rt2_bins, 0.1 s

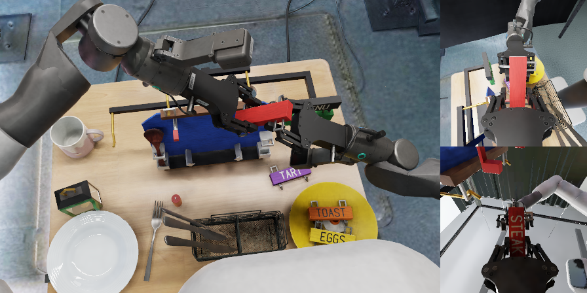R 346 -81 364, 26 89 37, -96 29 0, 30. L 358 -47 355, -24 -77 -60, -96 29 1, 40. Camera 96 43 912, 36 -5 -93, -13 -99 0

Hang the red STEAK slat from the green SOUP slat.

0 127 129 128 128 128 129 255 129 128 128 128 128 128 102
